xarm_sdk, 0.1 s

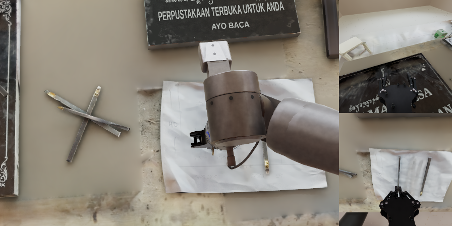R 271 -267 30, 1 0 -100, 0 -100 0, 4. L 475 342 138, 80 -20 -57, -26 -96 -2, 70. Camera 150 -172 757, 24 -3 -97, -6 -100 1
right.set_servo_cartesian([270.8, -266.9, 30.2, -179.9, -0.3, -0.1])
right.set_gripper_position(50)
left.set_servo_cartesian([474.8, 342.1, 137.9, -177.6, -55.5, -17.2])
left.set_gripper_position(850)

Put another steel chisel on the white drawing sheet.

right.set_servo_cartesian([267.6, -267.4, 16.3, -180.2, 0.2, -0.6])
right.set_gripper_position(0)
